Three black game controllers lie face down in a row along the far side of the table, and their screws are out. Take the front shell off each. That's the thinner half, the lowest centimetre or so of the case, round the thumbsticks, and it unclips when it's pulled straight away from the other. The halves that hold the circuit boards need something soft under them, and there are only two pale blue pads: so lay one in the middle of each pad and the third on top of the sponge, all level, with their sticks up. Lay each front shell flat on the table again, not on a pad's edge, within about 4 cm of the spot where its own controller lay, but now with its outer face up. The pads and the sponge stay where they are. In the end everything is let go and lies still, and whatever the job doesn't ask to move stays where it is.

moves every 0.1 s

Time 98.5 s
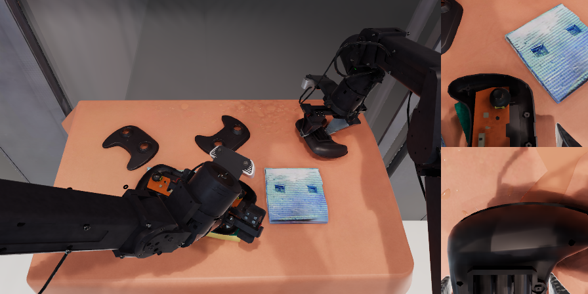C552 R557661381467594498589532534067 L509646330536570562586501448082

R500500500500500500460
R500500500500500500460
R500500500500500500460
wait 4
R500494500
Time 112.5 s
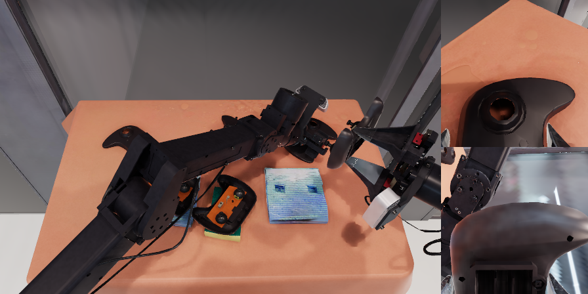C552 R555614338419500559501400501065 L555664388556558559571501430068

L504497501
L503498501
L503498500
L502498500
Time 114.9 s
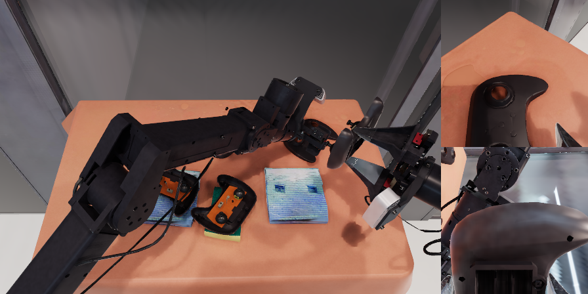C552 R555614338419500559501400501065 L552654382559558556571495430081

L492478483485501486500
L492479484484501485500
L493478483484501485500
L494477482483502485500
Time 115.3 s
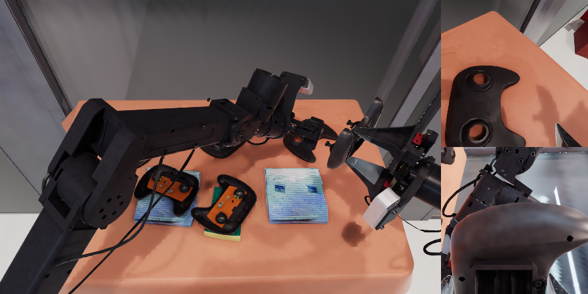C552 R555614338419500559501400501065 L548646375570556543567467433081

L494477482483502484500
L493477482483502484500
L493477482483502485500
L493476481483502485500
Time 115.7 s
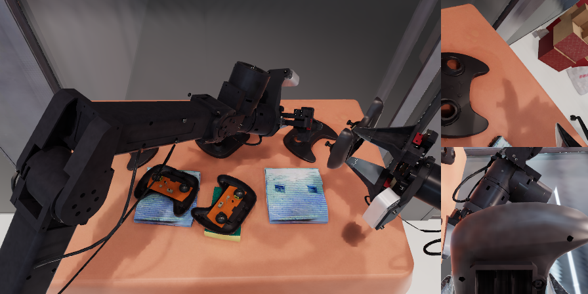C552 R555614338419500559501400501065 L546639368581550530557442443081

L493477481483502485500
L493477481483502484500
L493477482483502484500
L493476482483502485500
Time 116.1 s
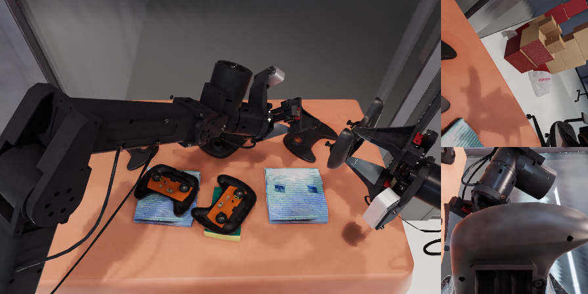C552 R555614338419500559501400501065 L544633362589540521546423455081

L493476481483502485500
L493476481483502485500
L492476481483502484500
L492476482484502484500
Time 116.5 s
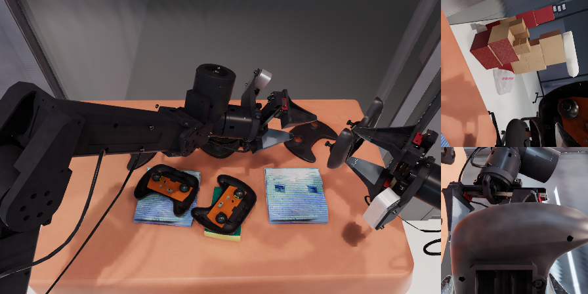C552 R555614338419500559501400501065 L541625354596525512527407475081

L492475482484502485500
L492475482484502485500
L492475481483502485500
L501479481486502487500
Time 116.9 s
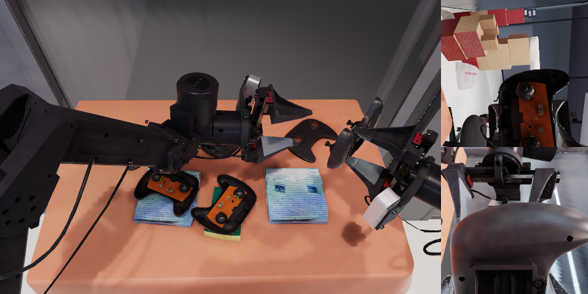C552 R555614338419500559501400501065 L539618347599509508509401494081

L511483480490502490500
L510490485494501494500
L512496493497500498500
L513500500
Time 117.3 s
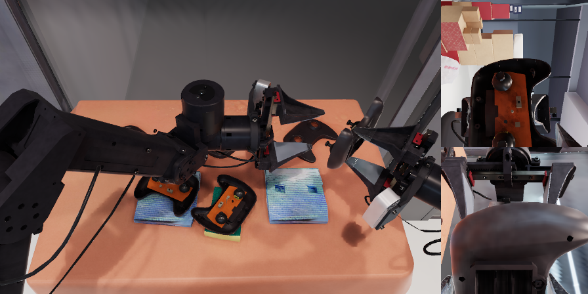C552 R555614338419500559501400501065 L544613343600502506502400500081

L515502500
L513504498
L510504500
L508503500
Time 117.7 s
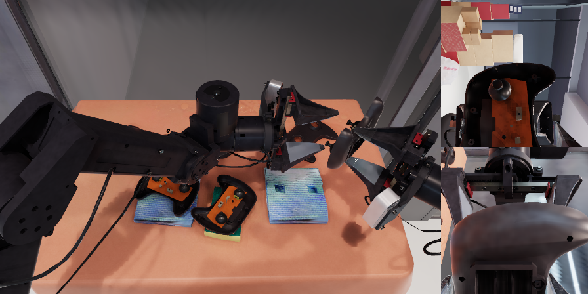C552 R555614338419500559501400501065 L548613342600502506502400500081

L507503501
L507503501
L507503501
L507503501
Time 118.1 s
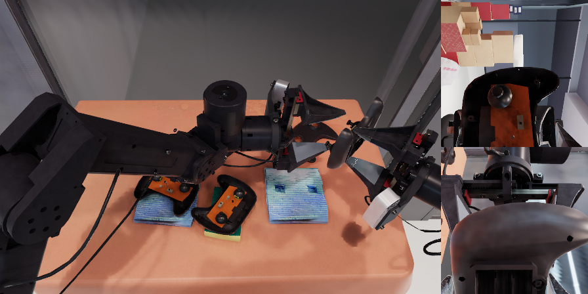C552 R555614338419500559501400501065 L551614343600502506502400500081

L504503501
L501502500
L500502500
L500503500
L500502500
L500502500
L500502500
L500502500
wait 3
L503501500
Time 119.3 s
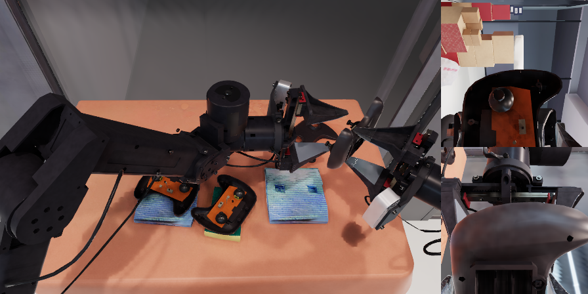C552 R555614338419500559501400501065 L552614343600502506502400501081

L505502500498500501500
L509500499
L510498498
L509498498
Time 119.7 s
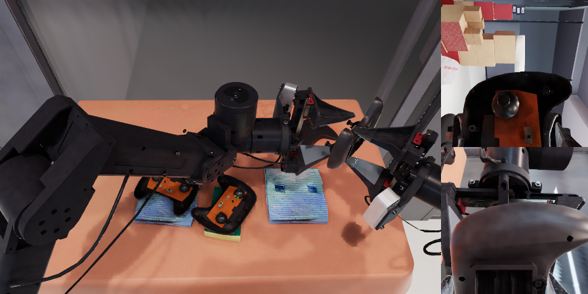C552 R555614338419500559501400501065 L555615342600503506503400502081

L508499499
L505498501
L506497500
L507497499
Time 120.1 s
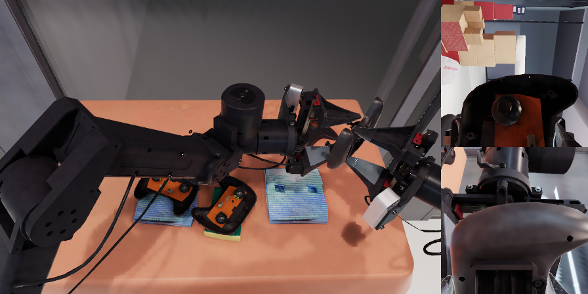C552 R555614338419500559501400501065 L558615342600503506503400503081

L506498499
L503498500
L501498501
L500497501
L500497501
L500497501
L500497501
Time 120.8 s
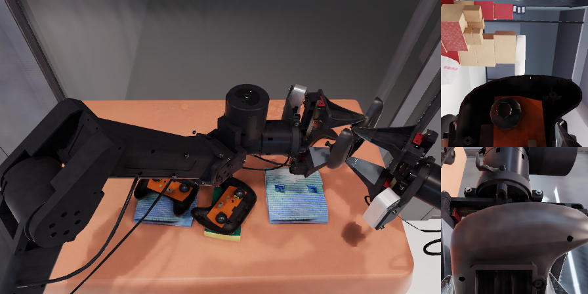C552 R555614338419500559501400501065 L559615341600503506503400503081

hold
hold
hold
L500499500500500501460
L500499500500500501460
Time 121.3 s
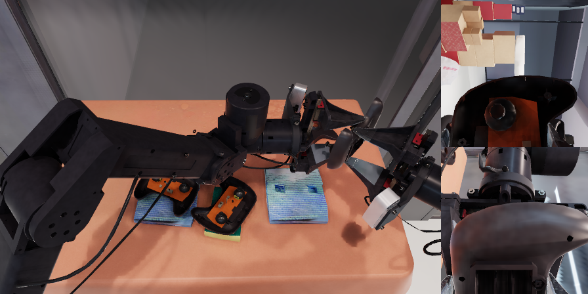C552 R555614338419500559501400501065 L559615342600503506503400502069

L499501500499500501460
L499501500499500501460
L499501500500500501460
hold
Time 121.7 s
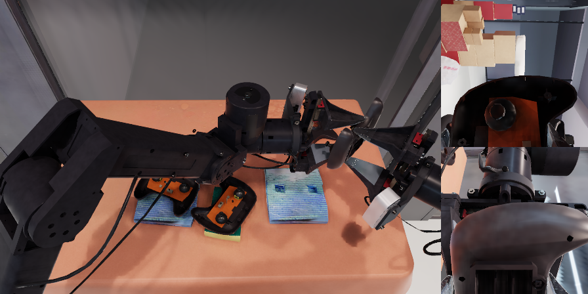C552 R555614338419500559501400502065 L559614342600504506503400503069

hold
hold
hold
R500500500501500499518
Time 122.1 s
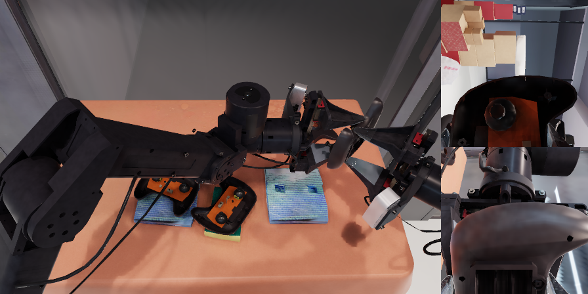C552 R555614338419500559501400501066 L559614342600504506504400502069

R500500500501500499518
R500500500501500500515
L502496499
L502495499
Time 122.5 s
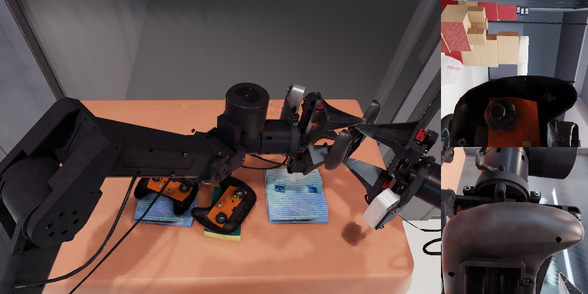C552 R555613338419499559500400498081 L558616342600505506505400503069

L501495499
L501497499
R503501497 L498498502
R506501494 L495498505
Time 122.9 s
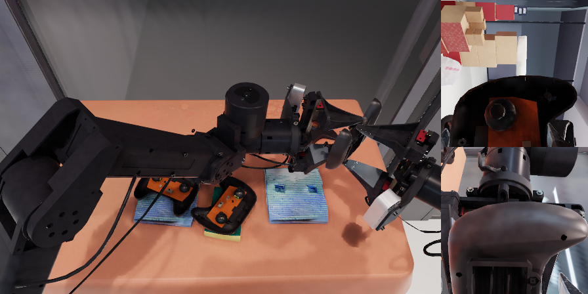C552 R556614338419500559501400500081 L558615342600504506504400502069

R510500489498501501500 L490501510502501501490
R512499486497501503500 L486503513504502502490
R511499488492503507500 L488508510510504505490
R509499491489505510500 L491513505514506508490
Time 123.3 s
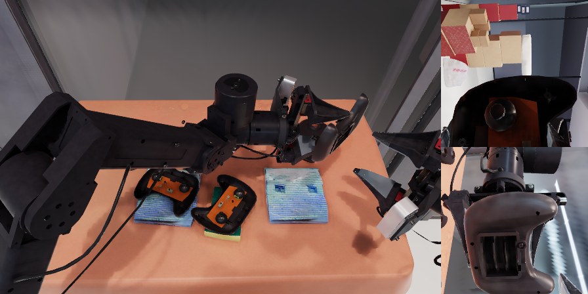C552 R560614334422499562506400507081 L554617346600508505508400494069

R507499493487507513500 L494516501517507510490
R507500495485508514500 L495518501519507511490
R508499496485509514500 L495519501519507511490
R509501497484510515500 L494519501519507511490
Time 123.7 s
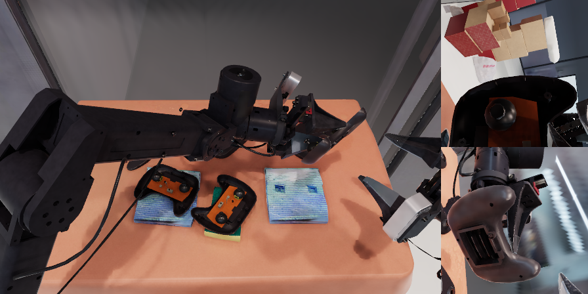C552 R563613331428499569523405522081 L552622347598520500520406471069

R509503497484510515500 L494521500519507512490
R508502497484510515500 L494521500519508512490
R508503496484509515500 L494522501519507512490
R509504496483509516500 L494523502519507512490
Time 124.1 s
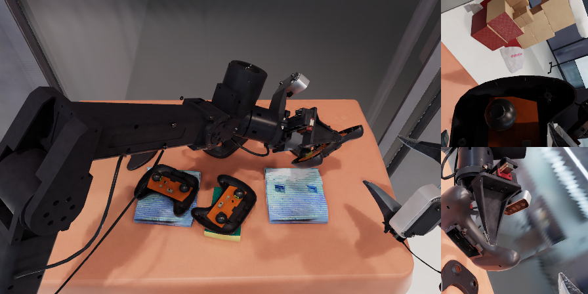C552 R565613330436501576539414533081 L551626347594533498527418450069

R509504496483509516500 L494523502519507512490
R508504496483509516500 L494522502519507512490
R508504496483509515500 L494522501518507511490
R508503497483509515500 L494522500518507511490
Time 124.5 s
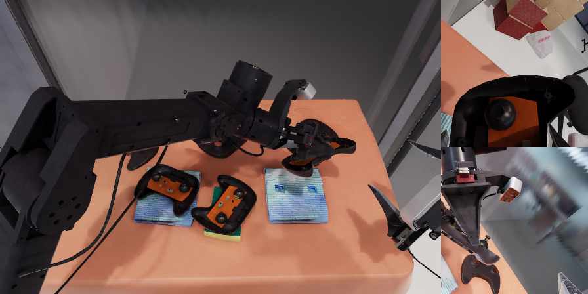C552 R568613327445506583559433544081 L549634348588548501534439428069

R508503496483509515500 L494522500518507512490
R508503496483509516500 L495521501519507512490
R508503495484509515500 L495520500519507512490
R508502495484509515500 L494521501518507512490
